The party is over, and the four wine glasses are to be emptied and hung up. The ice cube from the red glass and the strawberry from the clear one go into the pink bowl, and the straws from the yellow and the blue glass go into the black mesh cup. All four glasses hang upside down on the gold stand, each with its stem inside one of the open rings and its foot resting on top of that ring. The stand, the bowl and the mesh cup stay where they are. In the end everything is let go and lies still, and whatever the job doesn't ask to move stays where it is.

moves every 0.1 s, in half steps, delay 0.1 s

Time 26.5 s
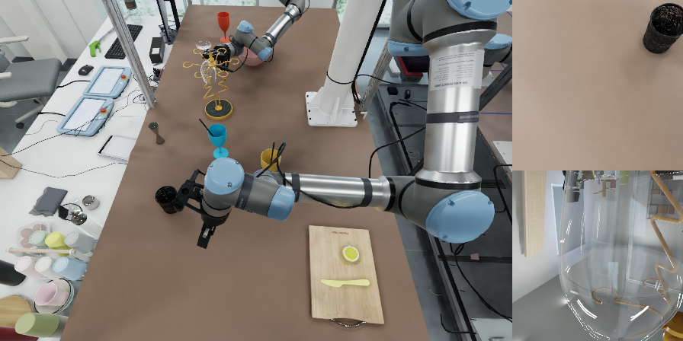C556 R437687540454465418587500451010 L464691322476597501528505596088

R480500491
R478500497
R476498501
R474496505
R474496507
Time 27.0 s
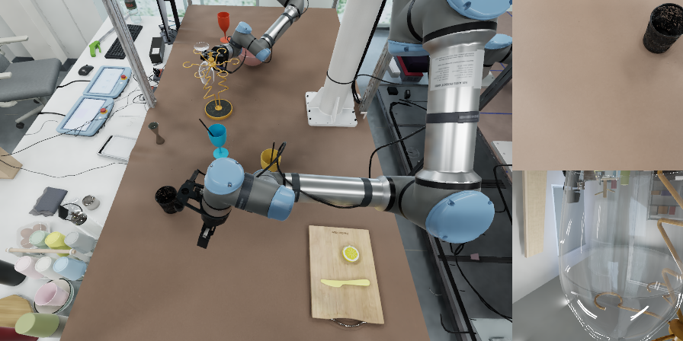C556 R434688538454465418587500451010 L464691322476597501528505596088

R478496507
R480496507
R482496505
R482496505
R486496505
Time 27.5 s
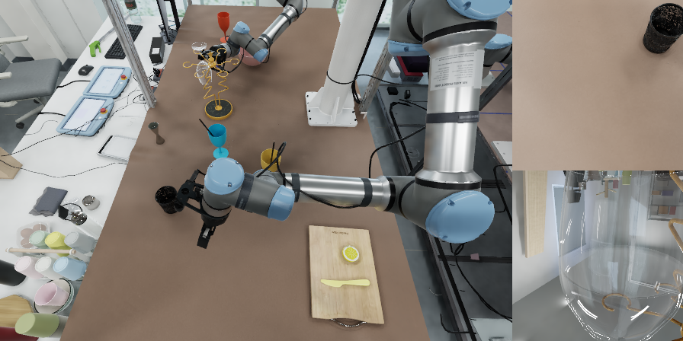C556 R431688539454465418587500451010 L464691322476597501528505596088

R486498505
R486500505
R486500505
R488502505
R490500504
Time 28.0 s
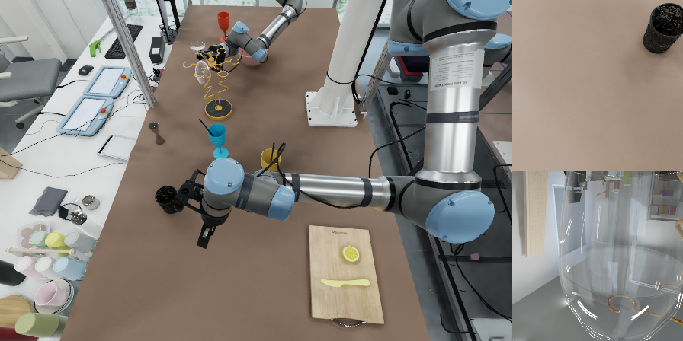C556 R430688540454465418587500451010 L464691322476597501528505596088

R492502502
R494502502
R496504502
R496504502
R496504502
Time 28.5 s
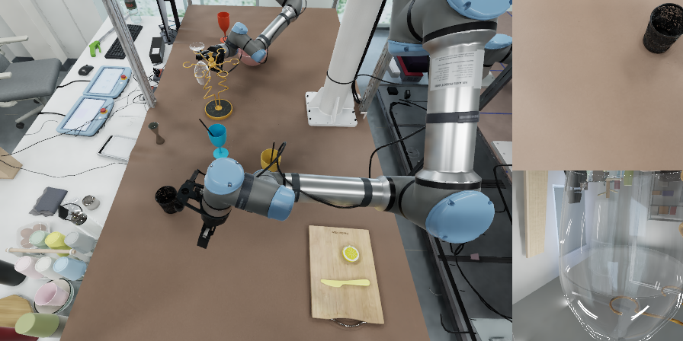C556 R429689540454465418587500451010 L464691322476597501528505596088

R498506500
R498506500
R498506500
R500506500
R500506500
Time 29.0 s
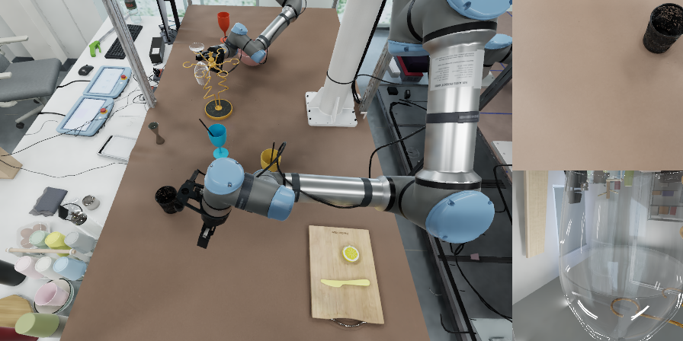C556 R428690540454465418587500451010 L464691322476597501528505596088

R500506498
R500504498
hold
hold
hold
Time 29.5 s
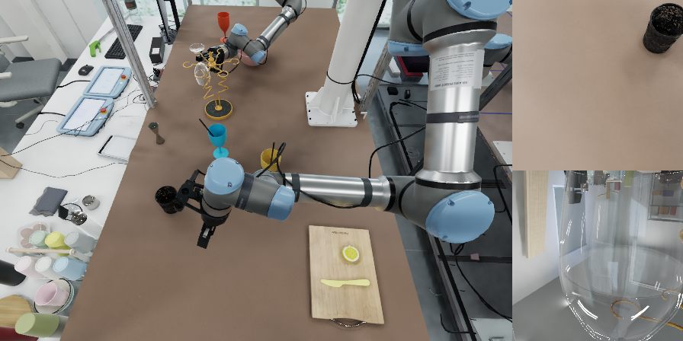C556 R428690540454465418587500451010 L464691322476597501528505596088

hold
R500502500500500502514
R500502500500500502514
R500504500500500502536
R500506500500500500535
R500506500500500500530
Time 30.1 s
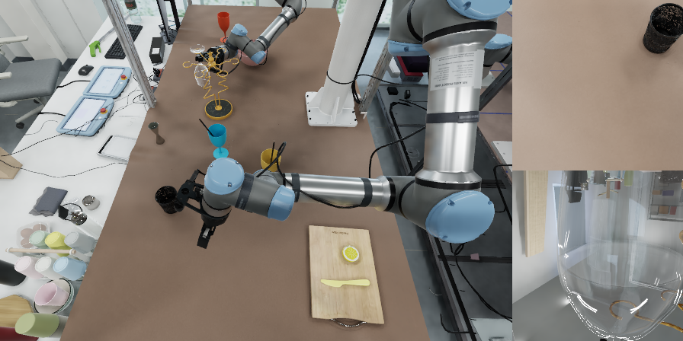C556 R428690540454465418587501451020 L464691322476597501528505596088

R500506502500500500521
R500504502500500500510
hold
hold
hold
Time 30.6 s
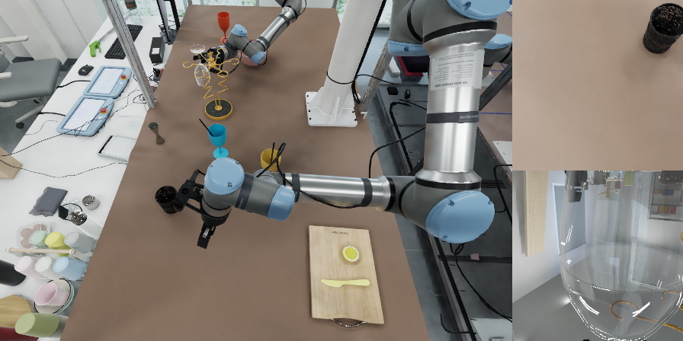C556 R428691540454465418587501451046 L464691322476597501528505596088

hold
R502502506502502500500
R505506524508508506500
R512510552517516513500
R524512585527524523500
R535512619539532532500
R546510648550538540500
R558502674560544547500
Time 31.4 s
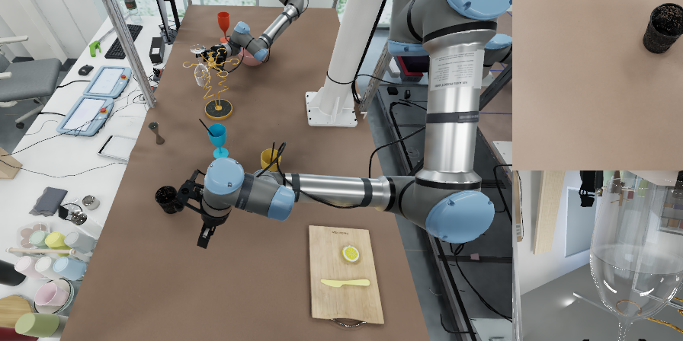C556 R432693551449470419580516443046 L464691322476597501528505596088

R568492693568546551500
R579482705576548555500
R589470708580546555500
R595460704582544554500
R596452692580540551500
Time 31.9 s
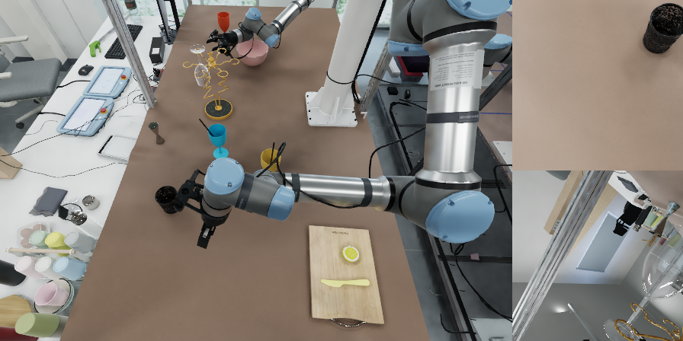C556 R442693577438482424559554439046 L464691322476597501528505596088

R594446674576536547500
R587446652570530539500
R573450625559524531500
R556460592543516524500
R537470558529510515500
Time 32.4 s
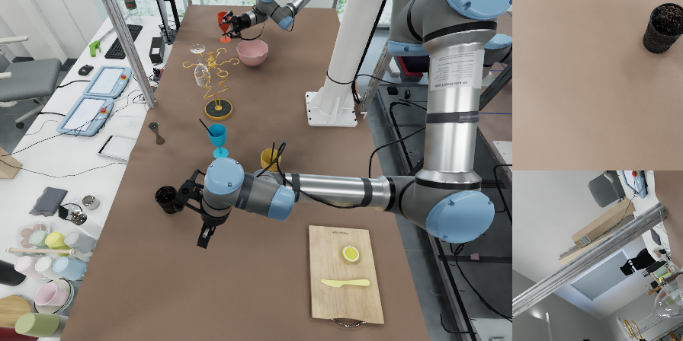C556 R455686601427494432533584458046 L464691322476597501528505596088

R522480535516506509500
R511488518508504506500
R504492510
R500494506
R500496502
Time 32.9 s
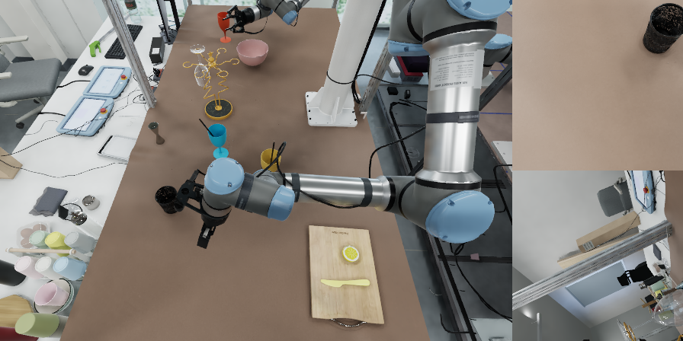C556 R458683607425497434528589465046 L464691322476597501528505596088

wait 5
R498506504502500500500
R495518514508504502500
R489536530518508507500
R484562553532514511500
R479586575547520516500
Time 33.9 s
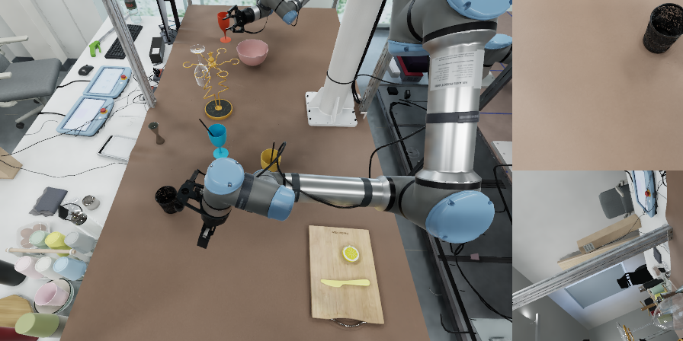C556 R458684608424498435525591467046 L464691322476597501528505596088

R476608597561524519500
R475626619575526523500
R476640641589528526500
R481650661599528526500
R488656679609528525500
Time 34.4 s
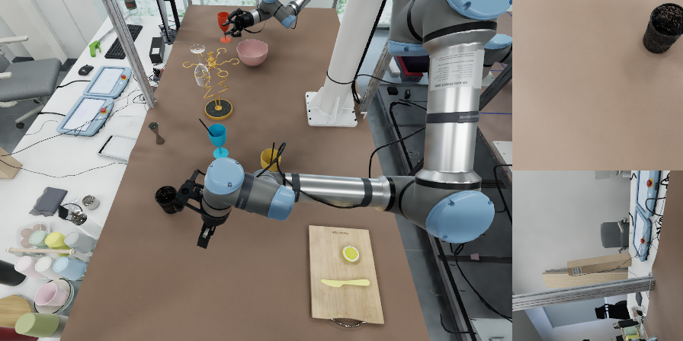C556 R454700623416509446513599496046 L464691322476597501528505596088

R494656692617526525500
R503652702625524523500
R513644710629520520500
R521634713631516516500
R527620711631514512500
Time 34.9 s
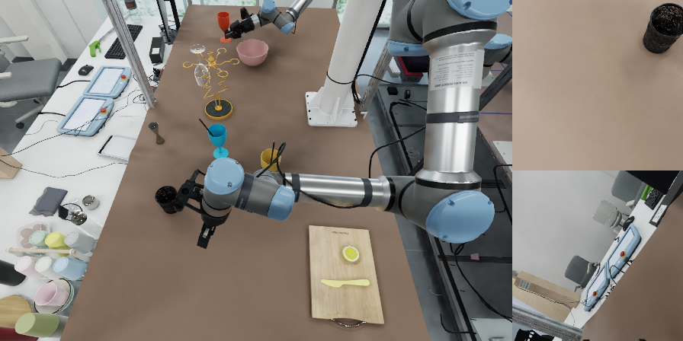C556 R453723651408523468503585553046 L464691322476597501528505596088

R533606707626510509500
R537592697620508505500
R540576680612506501500
R539562662600504498500
R536550639586502496500
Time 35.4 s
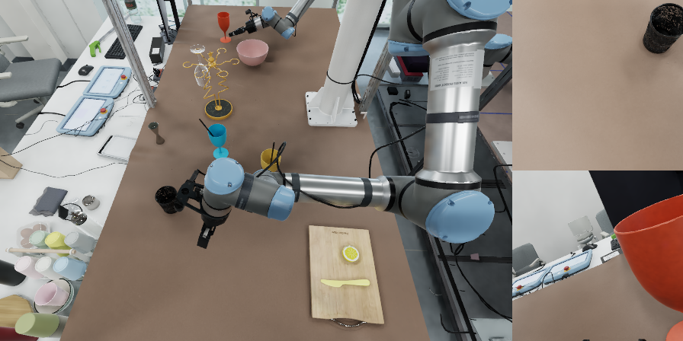C556 R457738681406532492504537593046 L464691322476597501528505596088

R531538613570502495500
R524526581552500496500
R516516553534500497500
R509510532520500499500
R507506518510500500500
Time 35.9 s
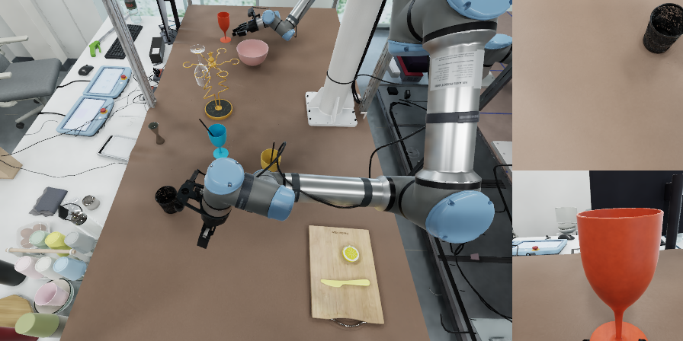C556 R461743697406534504506502600046 L464691322476597501528505596088

R504504510
R502504506
R502504504
hold
hold
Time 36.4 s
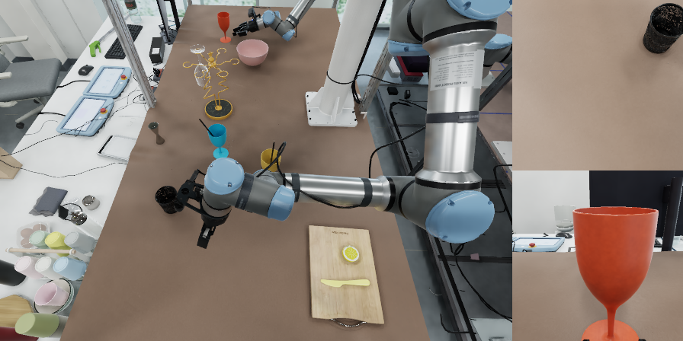C556 R462744699406534505506500600046 L464691322476597501528505596088

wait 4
R488504499
R478508499
R466512499
R458514500
R454516500
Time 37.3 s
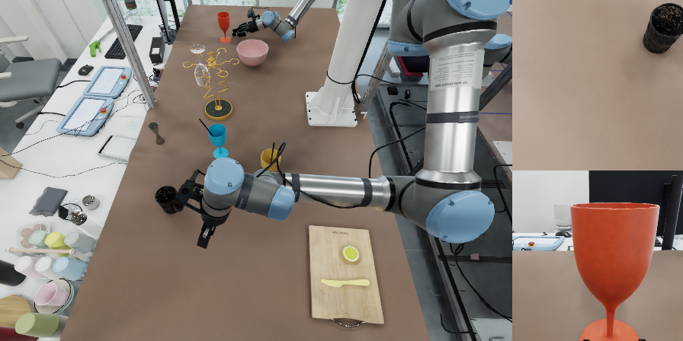C556 R460745699406534505506500600046 L464691322476597501528505596088

R452518502
R462514502
R462510500
R460508500
R456508500
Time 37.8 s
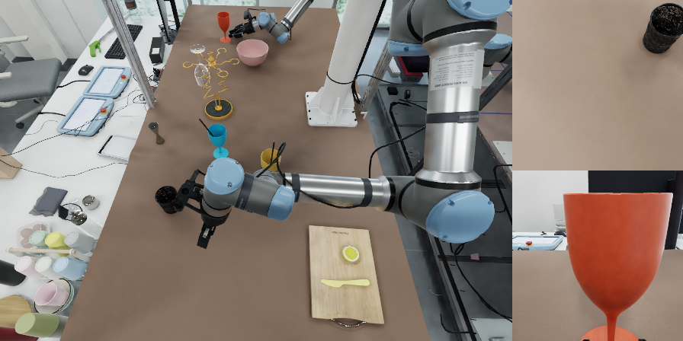C556 R454747699406534505506500600046 L464691322476597501528505596088

R452508500
R454506500
R460504500500500500494
R464502500500500500494
R474500501500500500484
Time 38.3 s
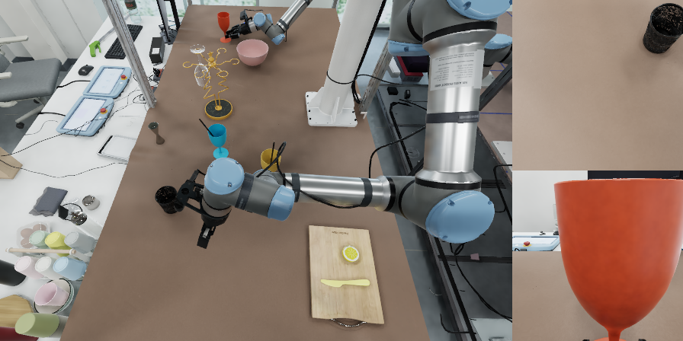C556 R448749699406534505506500600046 L464691322476597501528505596088

R480498501500500500484
R486498501500500500460
R490498498500500500460
R492498498500500500468
R494498498500500500470
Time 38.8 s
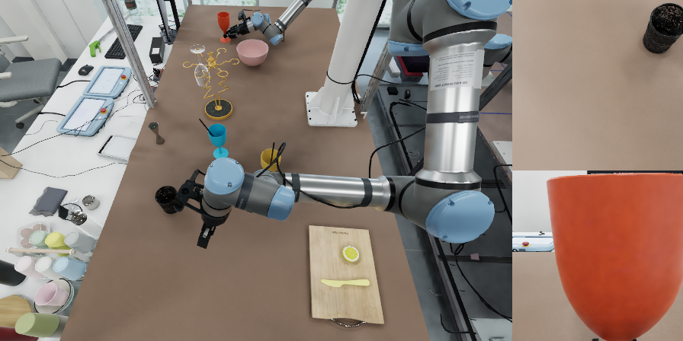C556 R445749700406534505506500600018 L464691322476597501528505596088

R496496498500500500482
R498496498500500500486
R498478500500500500486
R498458500500500500486
R498422498486504501490
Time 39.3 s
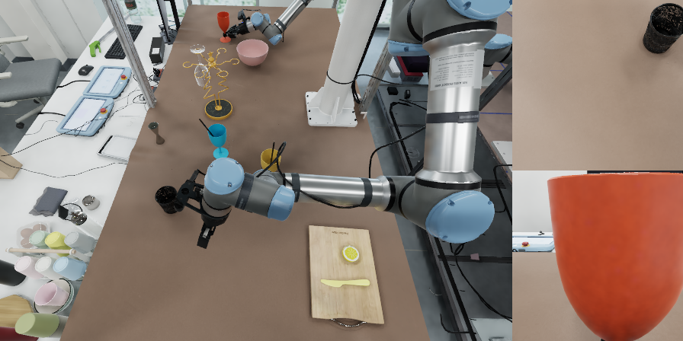C556 R445748699406534505506500600014 L464691322476597501528505596088

R500392502474510501490
R502370500462514502490
R502354500454518502490
R502348500450518504490
R502344500448520504490
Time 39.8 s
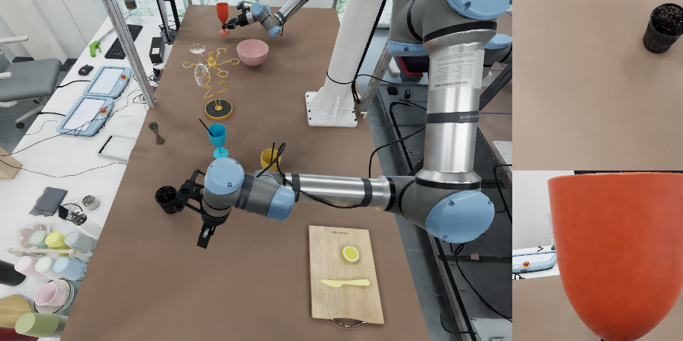C556 R445732699406535505511513599014 L464691322476597501528505596088

R502342502446520504490
R502342502446520502490
R504340502446520502490
R504340500446518502490
R504378500458514502490
